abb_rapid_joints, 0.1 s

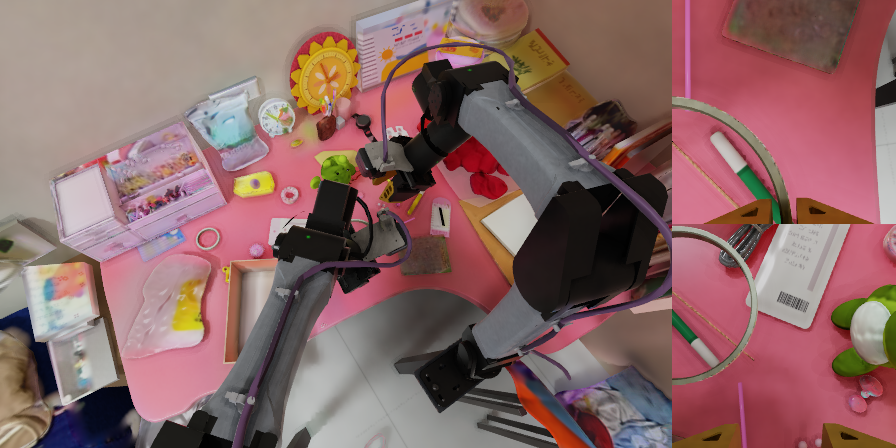R joints -17 102 87 -76 -35 -96, 336 -224 159, 15 55 -82, 98 -21 4, 24. L joints -47 109 83 -43 23 46, 248 -139 101, -7 -51 -86, -99 12 1, 4. Camera 115 10 702, 34 -21 -92, -52 -85 0
T_ROB_R: MoveAbsJ [-17.1,102.1,86.7,-75.9,-35.1,-95.8], vmax, fine, tool0;
T_ROB_R: g_MoveTo 24.3;
T_ROB_L: MoveAbsJ [-46.9,108.8,82.9,-43.0,23.3,45.6], vmax, fine, tool0;
T_ROB_L: g_MoveTo 4.0;

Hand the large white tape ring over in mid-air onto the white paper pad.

T_ROB_R: MoveAbsJ [-16.7,103.1,88.0,-80.3,-37.5,-98.5], vmax, fine, tool0;
T_ROB_R: g_MoveTo 23.6;
T_ROB_L: MoveAbsJ [-47.0,109.3,84.5,-43.2,26.7,47.7], vmax, fine, tool0;
T_ROB_L: g_MoveTo 0.0;
